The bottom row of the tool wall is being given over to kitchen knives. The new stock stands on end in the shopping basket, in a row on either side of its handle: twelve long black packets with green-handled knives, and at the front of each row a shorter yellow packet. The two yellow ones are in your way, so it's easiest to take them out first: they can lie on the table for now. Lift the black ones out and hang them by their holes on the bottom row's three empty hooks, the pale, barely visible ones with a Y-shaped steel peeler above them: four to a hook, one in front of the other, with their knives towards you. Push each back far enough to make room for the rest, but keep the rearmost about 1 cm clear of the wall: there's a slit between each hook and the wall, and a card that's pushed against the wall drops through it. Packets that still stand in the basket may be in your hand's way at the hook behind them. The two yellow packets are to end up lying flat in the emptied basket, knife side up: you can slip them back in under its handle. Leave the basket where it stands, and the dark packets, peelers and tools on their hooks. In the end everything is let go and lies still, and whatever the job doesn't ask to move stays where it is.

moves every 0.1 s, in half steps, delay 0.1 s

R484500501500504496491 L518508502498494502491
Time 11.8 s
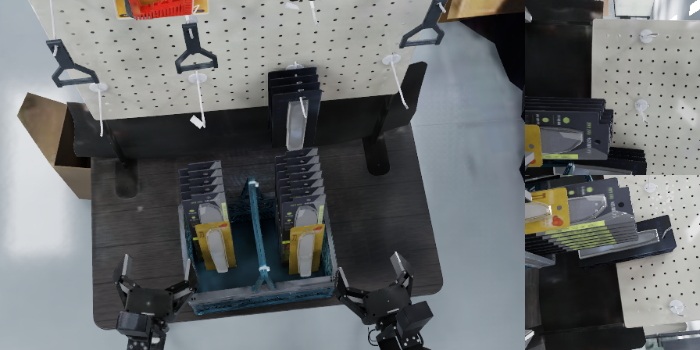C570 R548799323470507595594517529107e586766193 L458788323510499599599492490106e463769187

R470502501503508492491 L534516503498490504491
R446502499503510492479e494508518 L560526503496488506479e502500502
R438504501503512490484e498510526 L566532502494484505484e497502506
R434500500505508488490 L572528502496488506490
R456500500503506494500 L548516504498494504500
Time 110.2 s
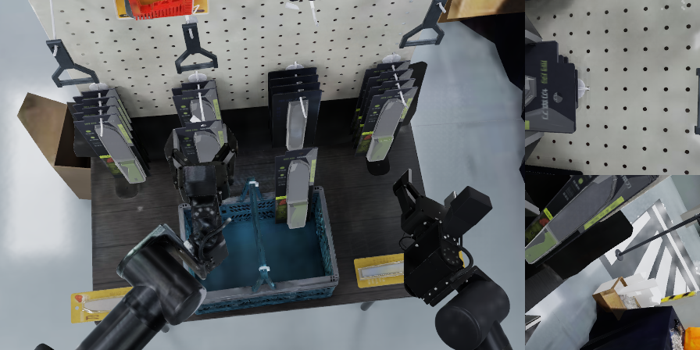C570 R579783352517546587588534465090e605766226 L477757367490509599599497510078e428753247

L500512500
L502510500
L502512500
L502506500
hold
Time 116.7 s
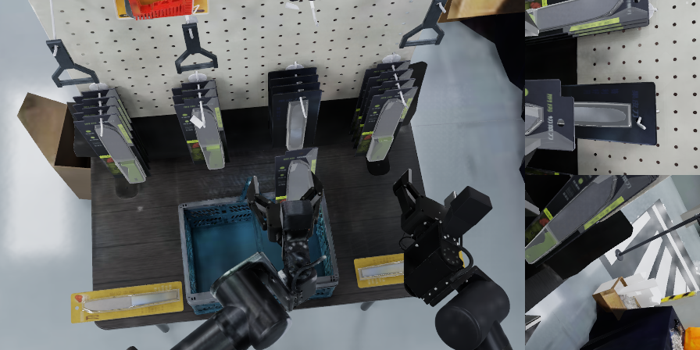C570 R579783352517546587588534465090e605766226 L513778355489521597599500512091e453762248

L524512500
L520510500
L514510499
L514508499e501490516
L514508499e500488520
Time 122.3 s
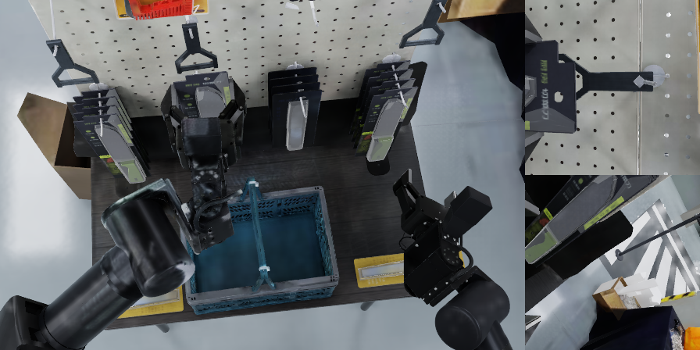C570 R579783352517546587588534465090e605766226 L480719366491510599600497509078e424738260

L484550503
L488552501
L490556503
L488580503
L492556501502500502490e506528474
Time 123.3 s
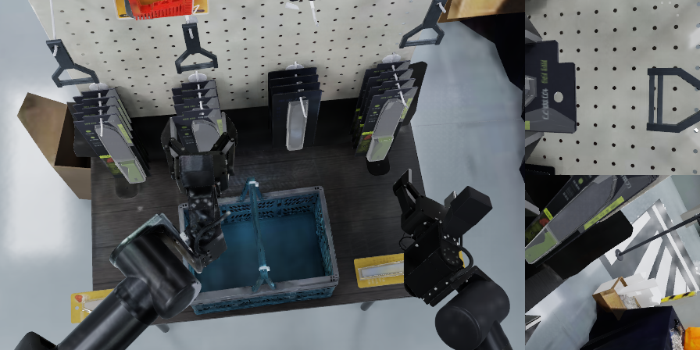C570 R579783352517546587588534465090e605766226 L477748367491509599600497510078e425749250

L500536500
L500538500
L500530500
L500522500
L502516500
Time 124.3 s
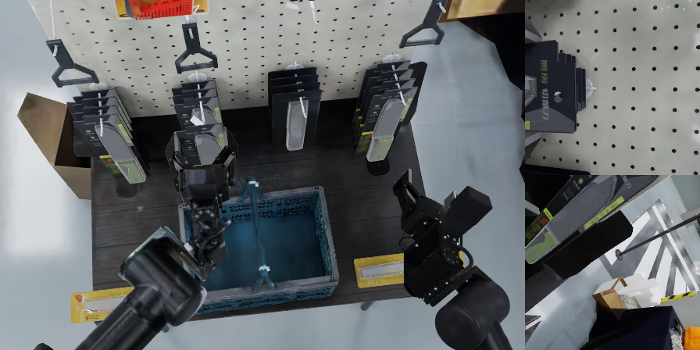C570 R579783352517546587588534465090e605766226 L477760367491509599599497510078e427753247

hold
hold
L500496500
L500496500
hold
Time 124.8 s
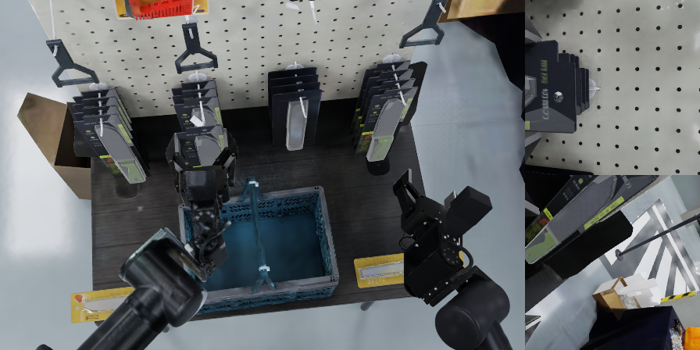C570 R579783352517546587588534465090e605766226 L477760367491508599599497510078e428753247

hold
L499502506
L499506512
L497508514
L497506516
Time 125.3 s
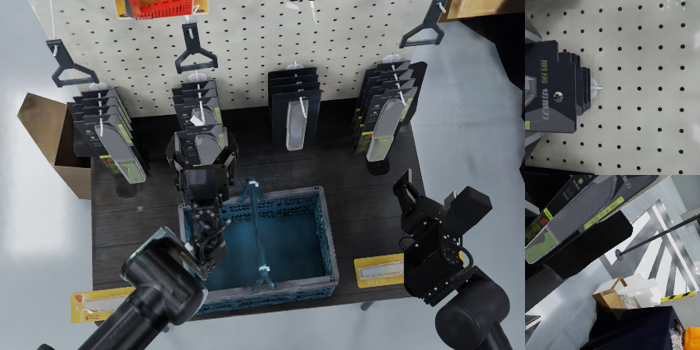C570 R579783352517546587588534465090e605766226 L477762369491508599600497510078e429754248

L496508518
L498510522
L496508524
L496506524
L496504522
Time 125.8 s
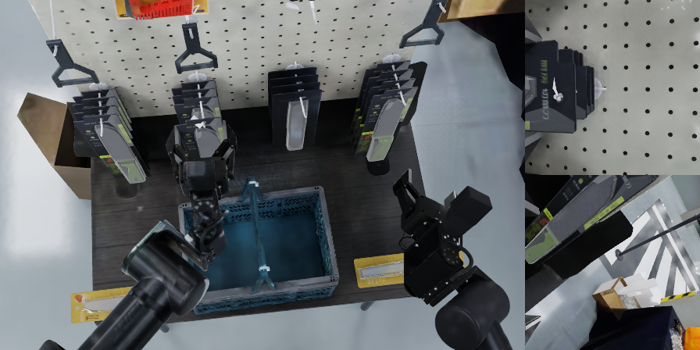C570 R579783352517546587588534465090e605766226 L476764374491509599600497509078e431754250

L496500518
L497498516
L496498518
L496498518
L494496518
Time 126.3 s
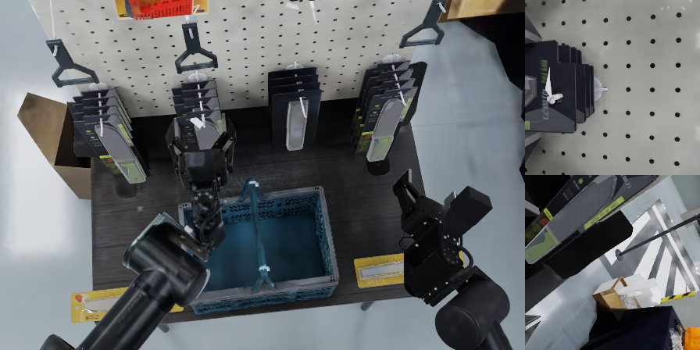C570 R579783352517546587588534465090e605766226 L476765378491508599600497509078e433753252

L495496512
L497496506
L498496502
L498496502
L498496502
L498496502
L498496502
hold
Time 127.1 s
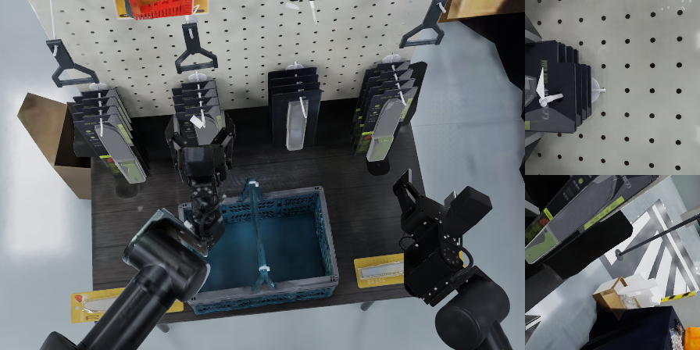C570 R579783352517546587588534465090e605766226 L475765379491508599600497509078e434753253

hold
hold
hold
L500500500500500500514
L500500500500500500514
L500500500500500500512
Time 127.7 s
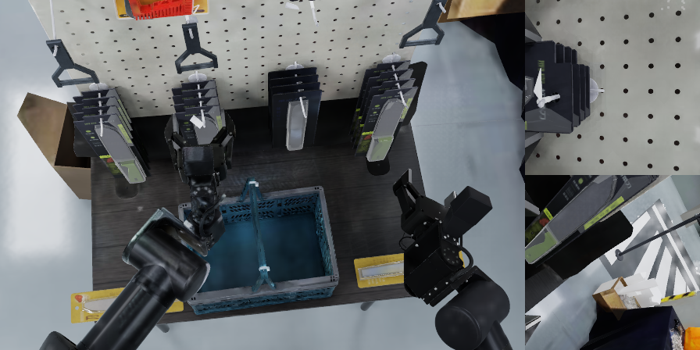C570 R579783352517546587588534465090e605766226 L475764379491508599600497510088e434753253

hold
hold
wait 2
R510512495494506505500 L500502478
R519524488489510511500 L498504458498500500500
R528534482485512513500 L481514444492496495500
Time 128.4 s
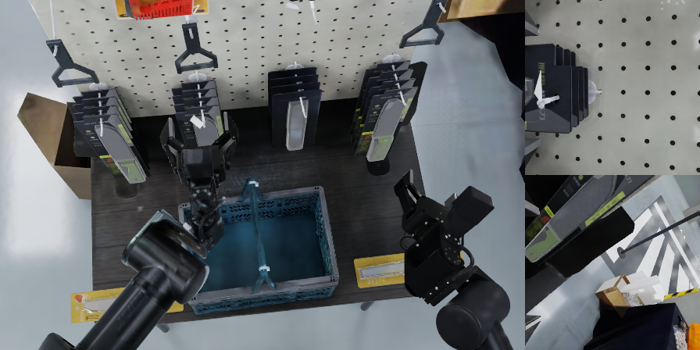C570 R580785351517550585585536461090e605766225 L475764376490508599599498510091e432753250

R534542477483514515500 L465520439489490489500
R536540479483514515500 L457522440489488487500
R534542479483514515500 L454524446489490485500
R532540479485514515500 L450526448487490483500
R532540477483514515500 L446524449487488485500
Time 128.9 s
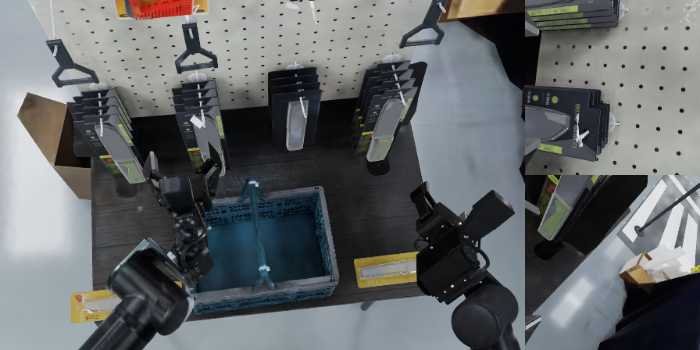C570 R588795345519564574575540446090e603767223 L464768362483518597597488520091e424755240

R523526484489510509500 L467516465491492489500
R523524488489510509500 L467518465491492489500e489506465
R526534482485512515500e510496501 L456520456489488487500e484504456
R534538479483514515500e514494501 L444526447487486485500
R525524486489510507500 L465518465491492489500
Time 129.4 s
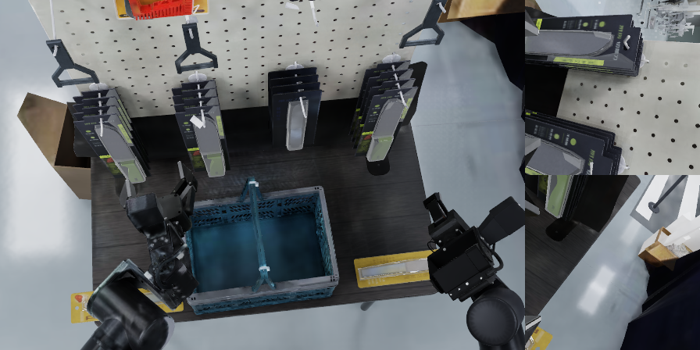C570 R594803340518576563564540434090e603767223 L453772352476528593593480530091e418754230

R521526488489510509495 L465518465491492489496
R526534482487512513495 L458520456489488485500
R534538481485514515500 L446526449487486485500
R521526488489508509500 L469518467491492489500
R519528490489510509500 L467520467491492489500
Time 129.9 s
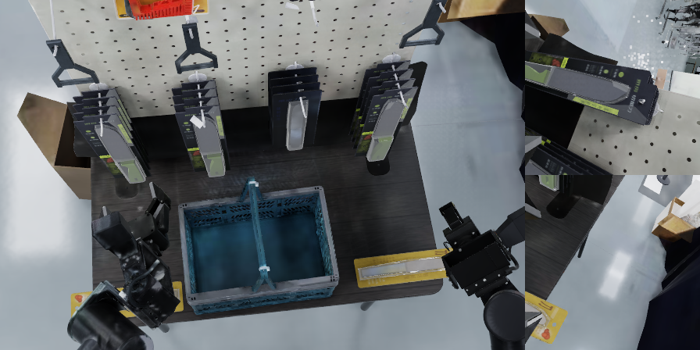C570 R600811336516583553554538425086e604766223 L443776343471537588588474540088e412752222

R519538486485512515500 L459528458487488485500
R521542484483514517500e511496513 L452532454487486485500
R521546486483516517500e510494519 L456536456485486483500
R519554488481516516500 L454542454484484481500
R513546489483512515500 L463534465487486485500e497498470
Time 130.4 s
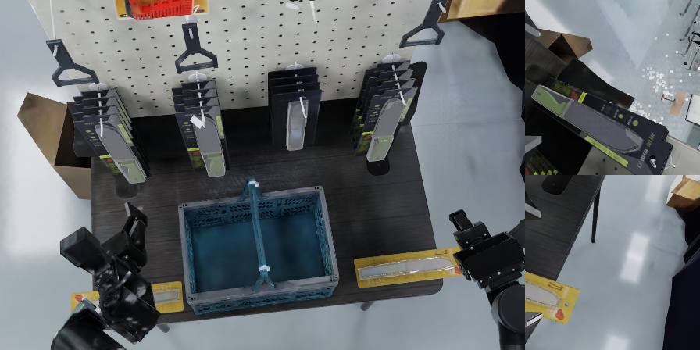C570 R604822332509592538539532414086e604766227 L432783333467550580578467553088e409750215

R511548493483514515500 L467540465485486483500e502504474
R509558493480518518500 L465550463482482476500
R504546496485514515500 L470540471487486483500
R504546496483514515500 L470542473487486485500
R504558494478516520500e504488545 L467554467484482479500
